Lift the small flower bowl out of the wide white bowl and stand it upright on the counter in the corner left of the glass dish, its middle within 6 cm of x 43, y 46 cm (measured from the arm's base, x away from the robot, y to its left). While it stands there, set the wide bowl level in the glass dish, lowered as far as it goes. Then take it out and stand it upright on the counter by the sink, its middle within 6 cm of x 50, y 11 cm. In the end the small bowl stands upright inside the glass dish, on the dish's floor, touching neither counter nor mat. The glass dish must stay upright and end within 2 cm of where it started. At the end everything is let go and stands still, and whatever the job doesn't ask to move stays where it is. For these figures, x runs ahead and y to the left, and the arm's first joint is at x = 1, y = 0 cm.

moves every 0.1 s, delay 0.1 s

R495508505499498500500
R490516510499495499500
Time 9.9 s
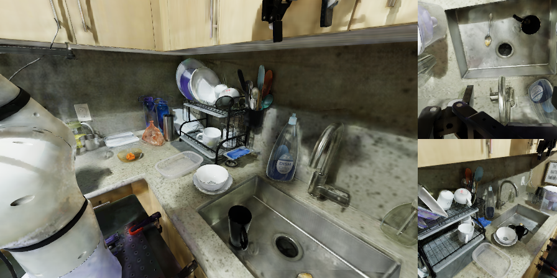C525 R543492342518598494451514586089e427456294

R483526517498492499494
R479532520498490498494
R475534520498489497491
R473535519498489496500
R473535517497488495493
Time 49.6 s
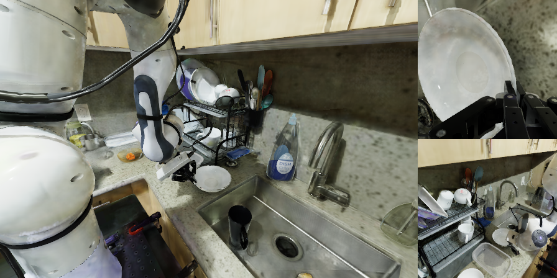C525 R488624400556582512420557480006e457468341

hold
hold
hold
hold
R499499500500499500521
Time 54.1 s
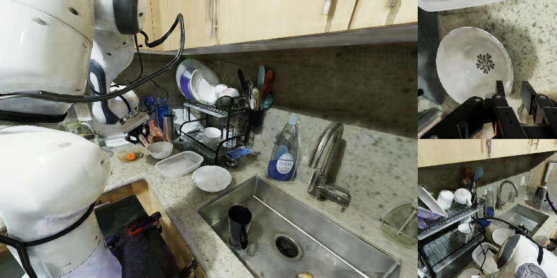C525 R417604451530592527430540441026e441472352

R497497499
R497497498
R498497499
R499497499
R501498499
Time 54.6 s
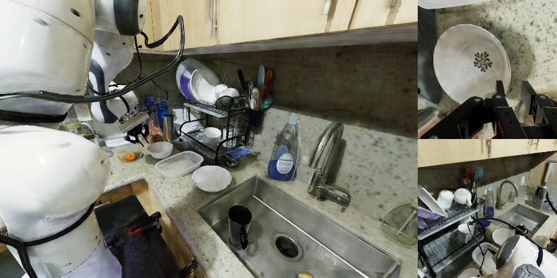C525 R416603451529592525430539440026e441472352

R502499499
R502499499
R502500499
hold
hold
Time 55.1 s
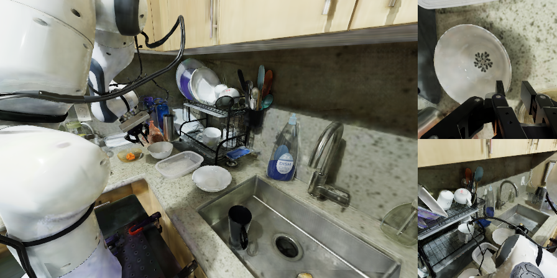C525 R416603451529592525430538439026e441472352

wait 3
R501506500
R502512501
R505522503
R507529506
R508531509
R504524511
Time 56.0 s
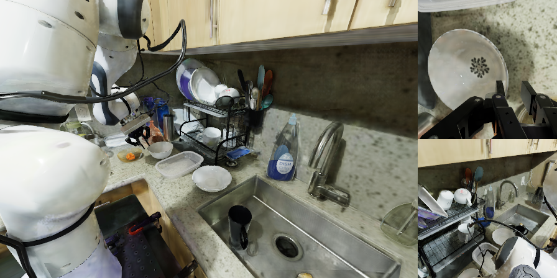C525 R418609450530593523431537438026e442474354

R501521513503501501500
R500517514504501501500
R500515514504501501500
R500515514504501501500
R499514513504500500500
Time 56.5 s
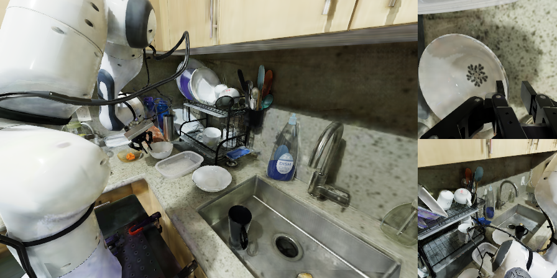C525 R420614451530593522430537438026e443478358

R499514513504500500500
R499513513504500500500
R499513512504500501500
R499510511504501501500
R498507510503501501500
